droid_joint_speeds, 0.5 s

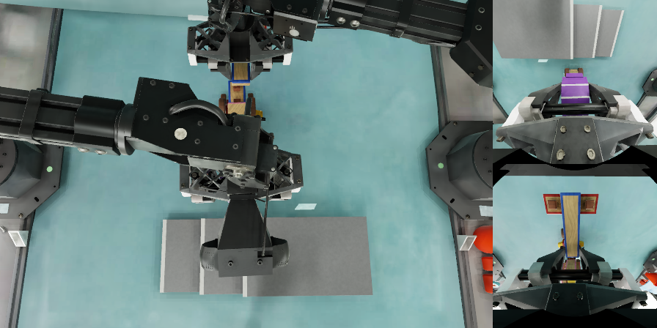R joints -16 30 -26 0 87 73, 140 11 151, -1 -2 -100, 0 -100 2, 31. L joints -6 20 -16 -2 87 81, -57 11 176, -3 2 -100, -4 100 2, 56. Camera -131 8 668, 21 -1 -98, 0 -100 1

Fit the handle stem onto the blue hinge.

[0.00, 0.00, 0.03, 0.00, -0.03, 0.00, 1.00, 0.00, 0.00, 0.00, 0.00, 0.00, 0.00, 0.78]
